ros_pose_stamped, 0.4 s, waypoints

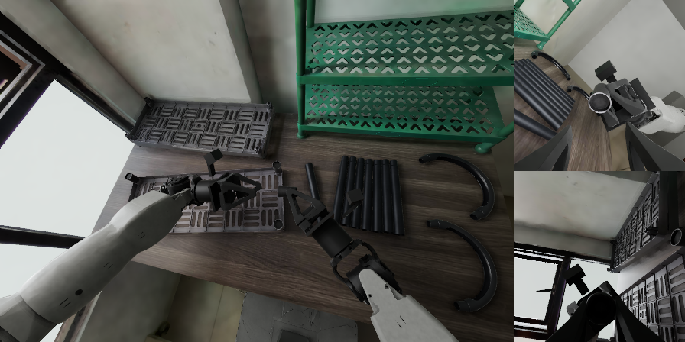R 472 38 173, 66 75 1, 13 -11 -99, 22. L 472 130 166, 13 -99 11, -68 -1 73, 45. Camera 333 -2 623, 37 27 -89, 21 -96 -20
right_pose: {position: {x: 0.4719, y: 0.0376, z: 0.1728}, orientation: {x: -0.677, y: 0.192, z: -0.307, w: 0.641}}
right_gripper: {position: 0.0220}
left_pose: {position: {x: 0.4717, y: 0.1302, z: 0.1659}, orientation: {x: 0.636, y: -0.201, z: 0.315, w: 0.675}}
left_gripper: {position: 0.0454}

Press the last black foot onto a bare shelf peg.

right_pose: {position: {x: 0.4778, y: 0.0524, z: 0.1777}, orientation: {x: -0.644, y: 0.237, z: -0.294, w: 0.665}}
right_gripper: {position: 0.0000}
left_pose: {position: {x: 0.4757, y: 0.1214, z: 0.1770}, orientation: {x: 0.628, y: -0.209, z: 0.327, w: 0.675}}
left_gripper: {position: 0.0463}
